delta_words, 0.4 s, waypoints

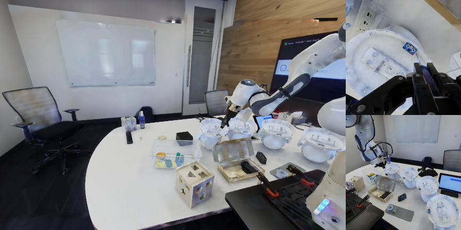R 353 391 868, -11 91 39, -62 24 -74, 14. Camera 655, 1 35 94, 100 -3 0

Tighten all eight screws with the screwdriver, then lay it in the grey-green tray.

R right 1 down 5 away 4 tipaway 0 close 14
